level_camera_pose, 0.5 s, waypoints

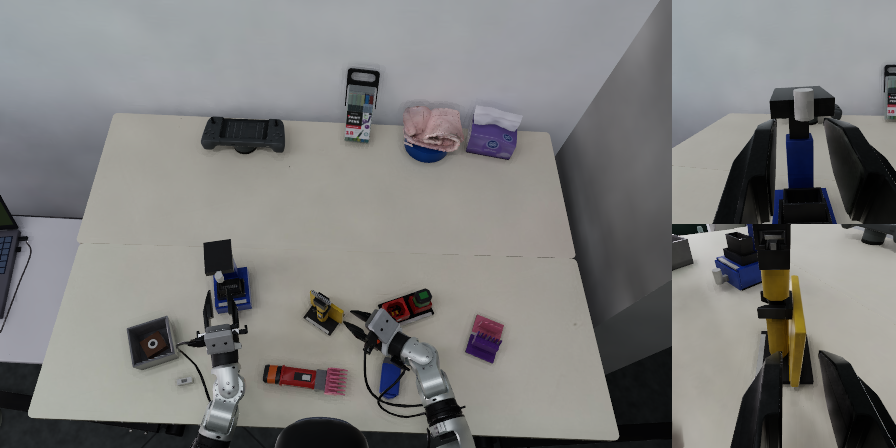R 47 1028 323, -80 26 54, 56 -1 83, 21. L -209 919 334, -15 -23 96, 99 4 16, 28. Camera 1099, 1 88 47, 100 -1 0
R512757331420526554556499583021 L448730334485477596599504516028

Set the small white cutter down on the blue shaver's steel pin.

L444730329501518598594534493028
